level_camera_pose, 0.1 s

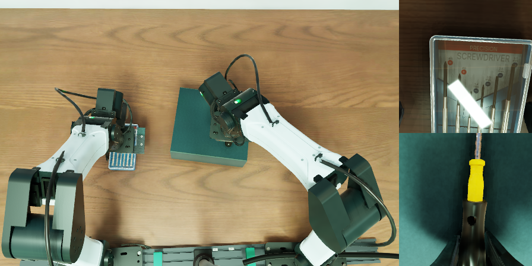R 104 819 270, 2 99 13, 100 0 -10, 19. L -191 883 260, -4 98 19, 100 4 0, 98. Camera 912, 3 95 31, 100 -3 0
R526705318502599513600500490019 L452721315496598519600504500098

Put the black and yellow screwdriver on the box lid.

R526704317502599514600499490000 L454724313501599513600500498099
